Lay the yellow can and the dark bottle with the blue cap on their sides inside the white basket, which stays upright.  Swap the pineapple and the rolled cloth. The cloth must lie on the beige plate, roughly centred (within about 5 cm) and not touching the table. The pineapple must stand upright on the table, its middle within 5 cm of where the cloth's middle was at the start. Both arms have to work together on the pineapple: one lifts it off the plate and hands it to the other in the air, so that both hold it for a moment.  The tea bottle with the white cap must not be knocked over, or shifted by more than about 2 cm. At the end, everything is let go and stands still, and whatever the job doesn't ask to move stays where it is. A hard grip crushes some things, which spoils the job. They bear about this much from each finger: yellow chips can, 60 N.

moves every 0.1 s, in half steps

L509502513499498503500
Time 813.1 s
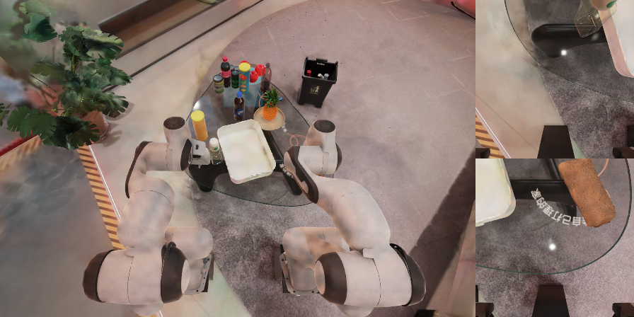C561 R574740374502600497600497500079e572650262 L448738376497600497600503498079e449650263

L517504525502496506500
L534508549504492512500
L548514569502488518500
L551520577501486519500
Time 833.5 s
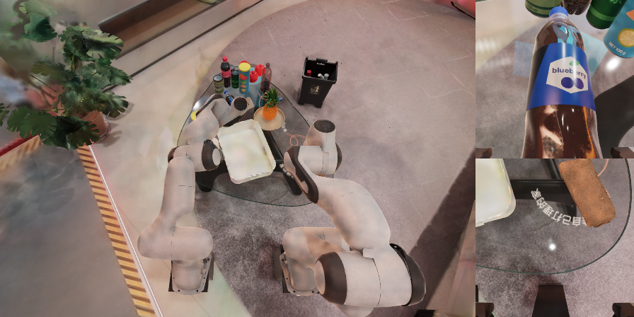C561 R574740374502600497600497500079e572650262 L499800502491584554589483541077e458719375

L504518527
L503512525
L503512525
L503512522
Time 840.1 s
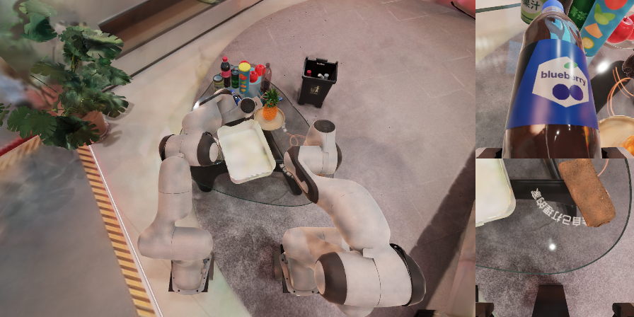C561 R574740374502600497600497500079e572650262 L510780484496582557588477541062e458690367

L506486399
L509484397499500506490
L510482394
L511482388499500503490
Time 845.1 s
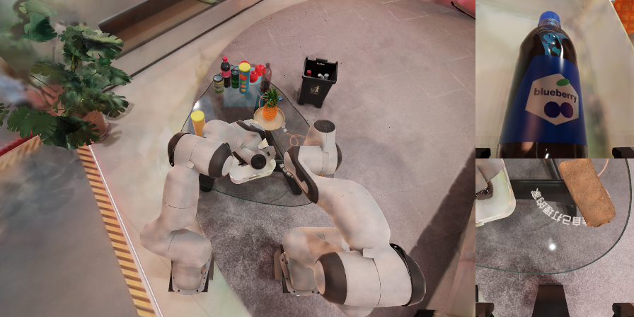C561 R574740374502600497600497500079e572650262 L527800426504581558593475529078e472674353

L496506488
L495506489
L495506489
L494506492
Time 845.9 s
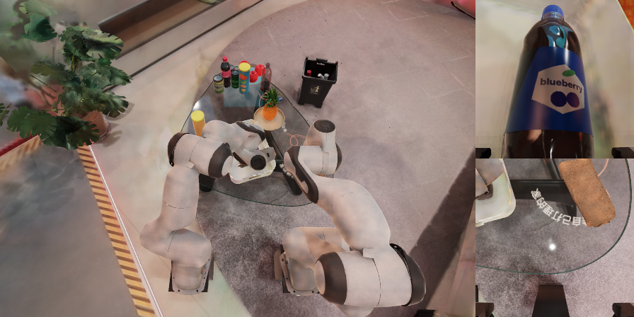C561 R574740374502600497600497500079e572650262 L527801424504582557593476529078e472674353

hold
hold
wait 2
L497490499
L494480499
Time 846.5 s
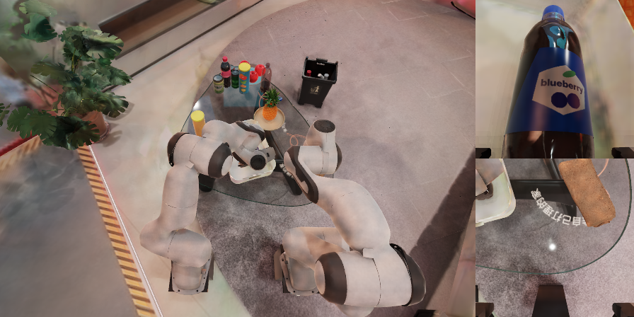C561 R574740374502600497600497500079e572650262 L527801424504582557592475529078e471673353

L488458501
L481436501499498503500
L468426510500490507500
L455424519502484511500
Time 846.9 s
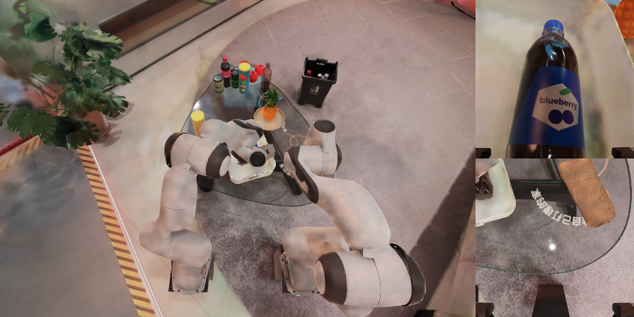C561 R574740374502600497600497500079e572650262 L525796426503582557591475532078e470671351

L442442535504472517500
L429462549503462522500
L425480557503456525500
L424490562501454526500
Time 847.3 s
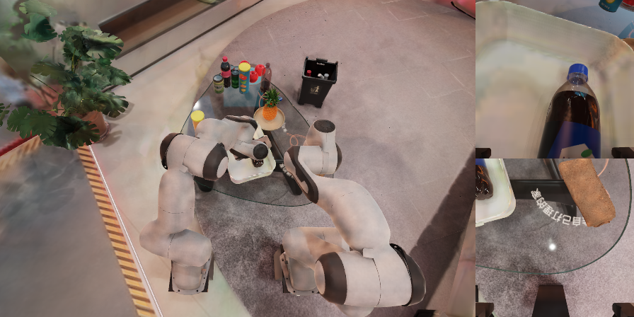C561 R574740374502600497600497500079e572650262 L516790433485581557585482549078e468667348

L428490569503452525500
L433488575503452525500
L435490579501452523500
L438496576500454524500
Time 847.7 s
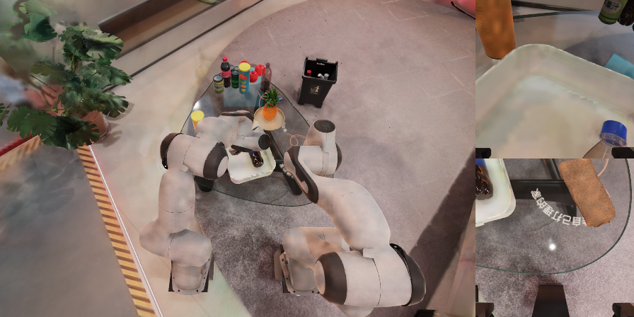C561 R574740374502600497600497500079e572650262 L504786442462576552571489569078e469668349

L438498576498454526500
L439496574498452526500
L439492571498452526500
L441490570498452526500
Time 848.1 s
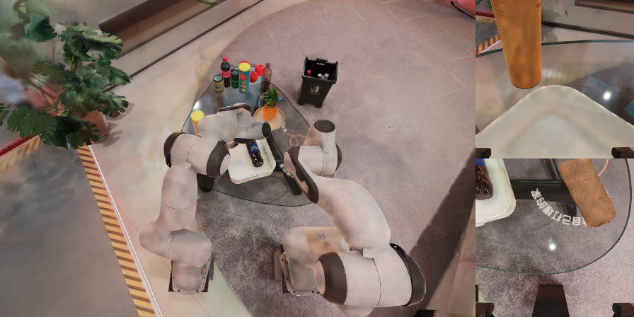C561 R574740374502600497600497500079e572650262 L492783451441570540552495585078e470673353

L440486565498452526500
L441484562498452526500
L439484559498452526500
L438484555498452526500
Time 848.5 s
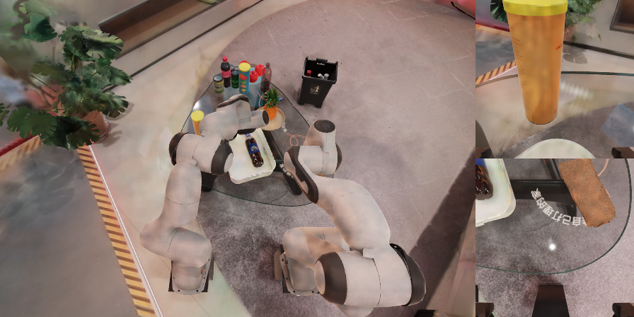C561 R574740374502600497600497500079e572650262 L479779459425562524530498596078e472680358

L441488548497454524500
L448492541498458521500
L459496533498466518500
L471500525497472517500
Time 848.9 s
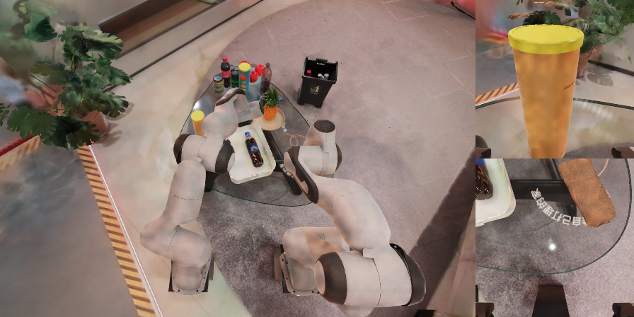C561 R574740374502600497600497500079e572650262 L468777464416553508509499600078e473689363

L481502518496476512500
L489502512495480511500
L494502509497484509500
L497502509496486508500
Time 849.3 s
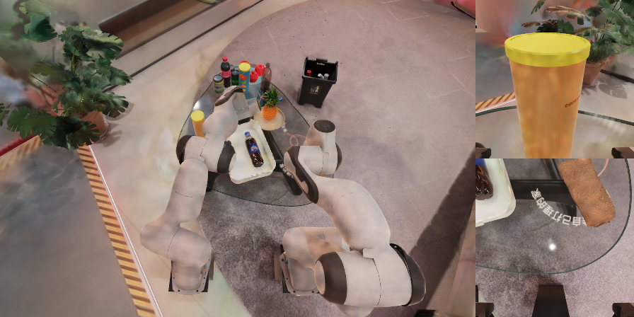C561 R574740374502600497600497500079e572650262 L464777465413549500500499600078e474694366

L502502506496490505500
L502502506496490505500
L501502504496490505500
L499502503497488507500
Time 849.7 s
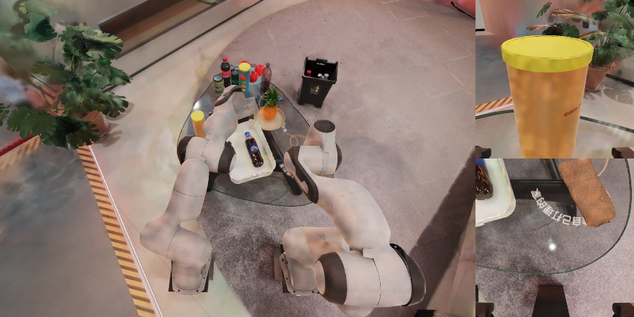C561 R574740374502600497600497500079e572650262 L461777466412547497495498600078e474697367

L504502502496490505500
L509502503495494503500
L516502501497496502500
L517500500
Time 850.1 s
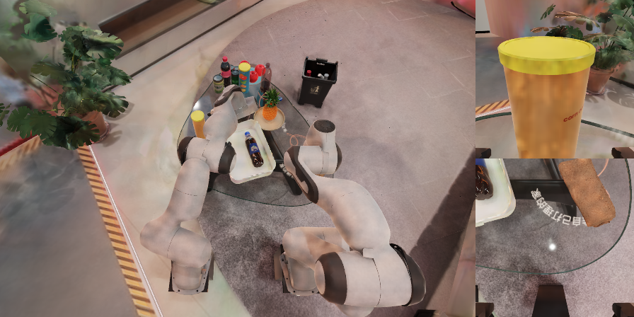C561 R574740374502600497600497500079e572650262 L460777466411546495493498600078e474699367

L517500500
L517498500
L516500501
L511500502
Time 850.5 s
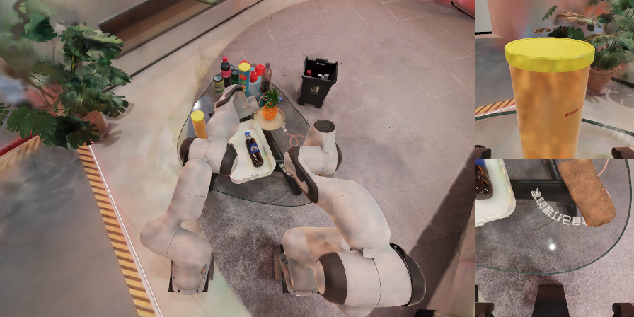C561 R574740374502600497600497500079e572650262 L462777466411545493492499600078e475701367

L504502502
hold
L493500500
L493500500
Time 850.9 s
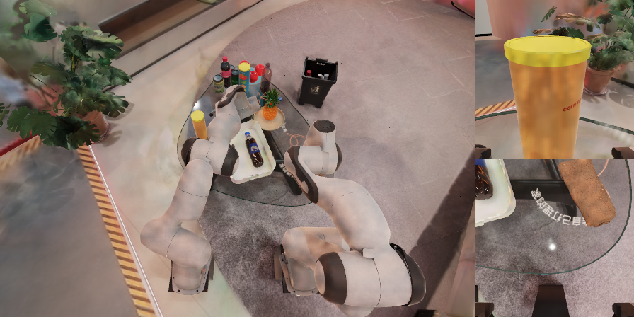C561 R574740374502600497600497500079e572650262 L462777466411544493492500600078e476702367

L496498498
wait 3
L493510497
L488522494
L469540490
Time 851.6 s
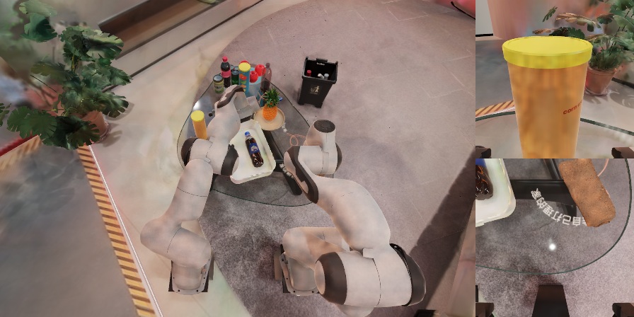C561 R574740374502600497600497500079e572650262 L461778466411545492491500600078e476702368

L457554486
L458550488
L456544489
L458532492
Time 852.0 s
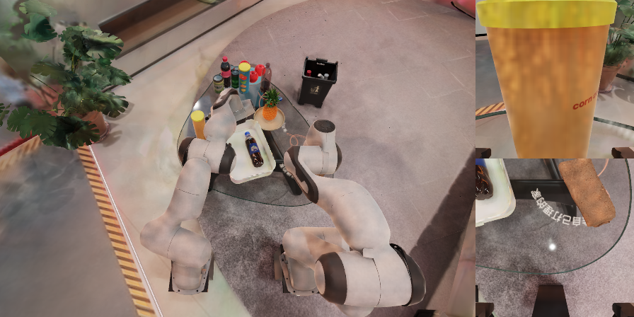C561 R574740374502600497600497500079e572650262 L455784465412546491491503600078e473703369

L464526493
L468522495506502501500
L472518495506502501500
L477514494507502503500
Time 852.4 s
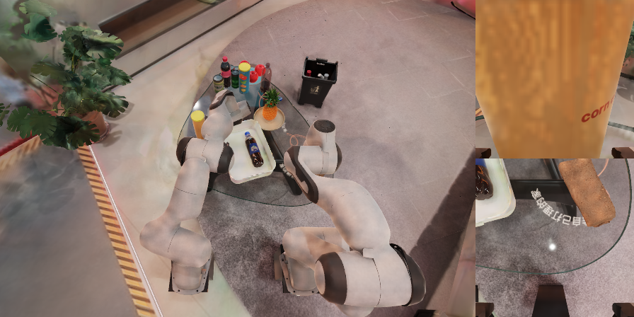C561 R574740374502600497600497500079e572650262 L450787465412546490490503599078e472703369

L479512495507504503500
L481512494507504503500
L482510495507504503500
L485508496507504503500
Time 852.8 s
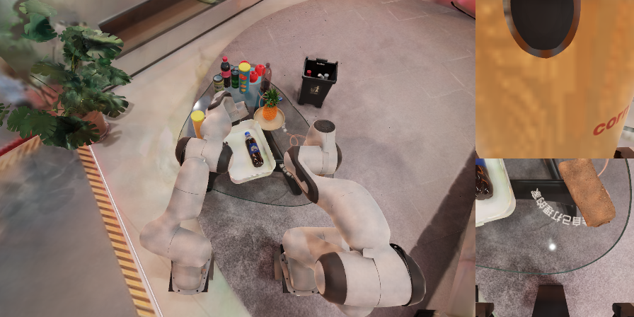C561 R574740374502600497600497500079e572650262 L448789464412546490490503599078e471703369

L485506496507504503500
L491504497507504503500
L492502496508504504500
L495502496508504504500
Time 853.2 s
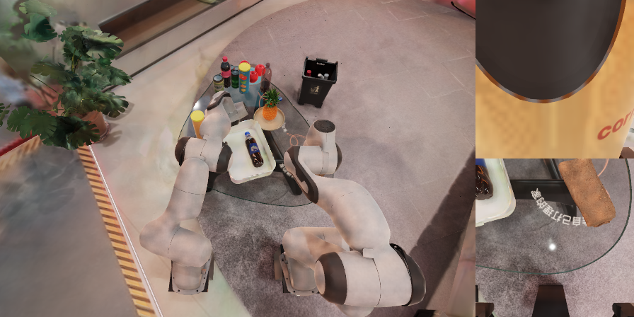C561 R574740374502600497600497500079e572650262 L447789464412547490490503599078e471703370

L495502496506504505500
L495502496505504504500
L495502496505504504500
L495500496505504504500
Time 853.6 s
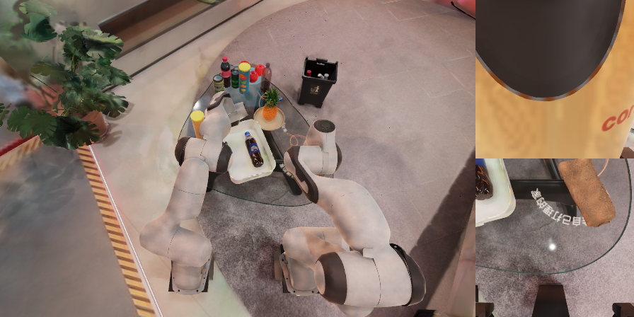C561 R574740374502600497600497500079e572650262 L447790464412546491491502600078e471702369

L495498496505504504500
L498494497
L499490498
L501490497
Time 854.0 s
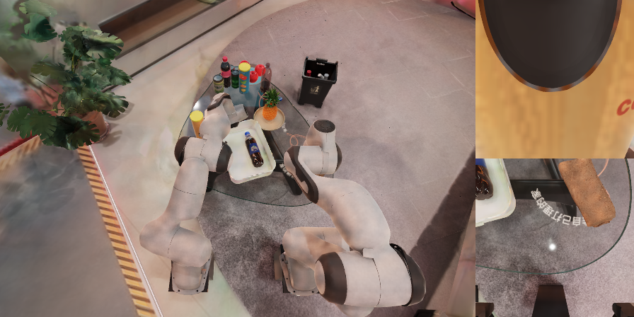C561 R574740374502600497600497500079e572650262 L446790464411545493492500600078e470701369

L502492499
L503496501
hold
L501502502
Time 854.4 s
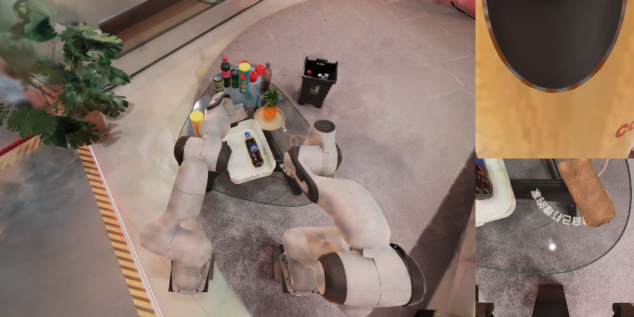C561 R574740374502600497600497500079e572650262 L446789464411545493492500600078e470700369

L501504502
L501504502
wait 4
L499504503
L499504503500498500495
L501504502500498500495
L501504502500498500491
L501504502500498500491
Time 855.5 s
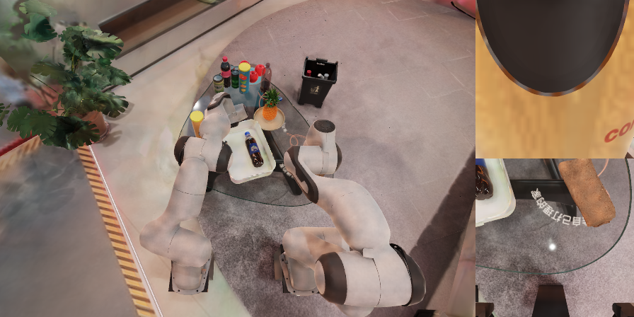C561 R574740374502600497600497500079e572650262 L446789464411545493492500600070e471700369

L501504502500498500495
L501504502499498498491
L501504502499498498495
L501504502499498498495
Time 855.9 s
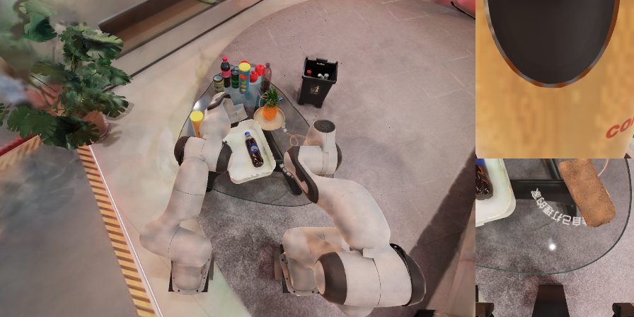C561 R574740374502600497600497500079e572650262 L446789464411545493492500600067e471700369

L501492502499500498495
L501484502499500498506
L504460502495502496500
L504436502492506491500
L509412503484514484500
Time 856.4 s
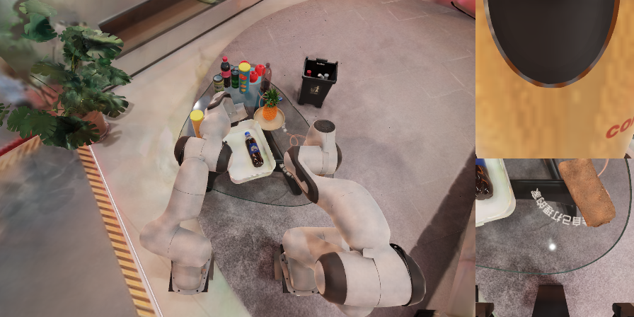C561 R574740374502600497600497500079e572650262 L447787465411545494493501600068e470699368

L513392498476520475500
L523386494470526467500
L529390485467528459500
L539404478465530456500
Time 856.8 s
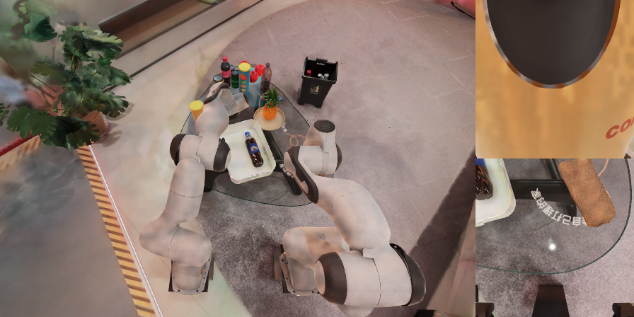C561 R574740374502600497600497500079e572650262 L450774468416555497505513599066e468691366

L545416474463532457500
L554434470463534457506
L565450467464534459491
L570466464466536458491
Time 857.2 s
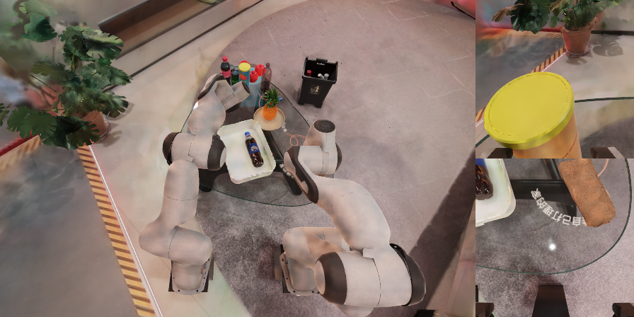C561 R574740374502600497600497500079e572650262 L459765468428569498523526594047e465683362

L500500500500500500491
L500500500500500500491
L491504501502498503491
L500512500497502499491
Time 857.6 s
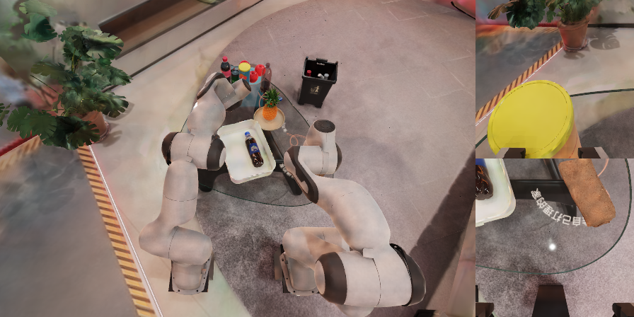C561 R574740374502600497600497500079e572650262 L460763467429570498524527593033e465682361

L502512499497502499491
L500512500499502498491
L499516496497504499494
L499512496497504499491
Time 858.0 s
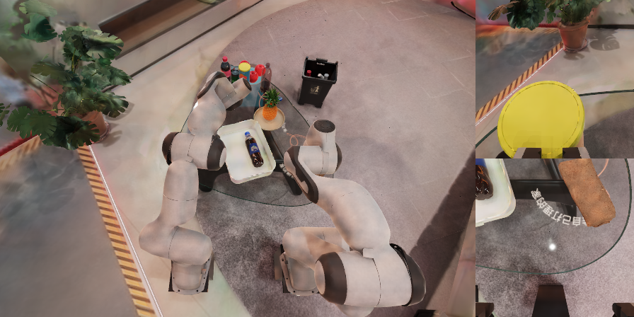C561 R574740374502600497600497500079e572650262 L461762468429570498524526594008e465682362

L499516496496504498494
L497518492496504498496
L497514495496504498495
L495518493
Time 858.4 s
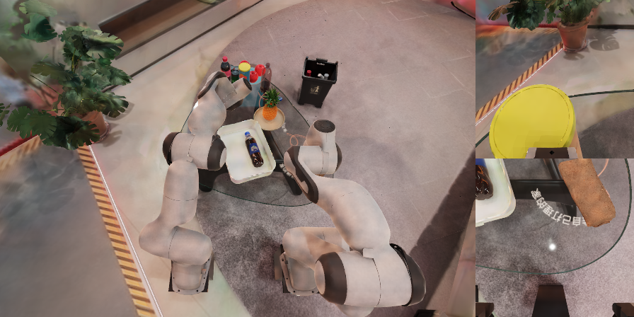C561 R574740374502600497600497500079e572650262 L461762468429570498524526594000e466682362

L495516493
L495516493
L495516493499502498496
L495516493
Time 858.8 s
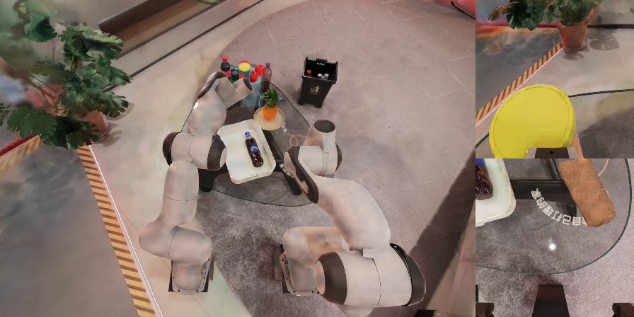C561 R574740374502600497600497500079e572650262 L461763468429570498524527593000e466682362

L495516493
L495516493
L507514493502498503540
L517514493506494505540
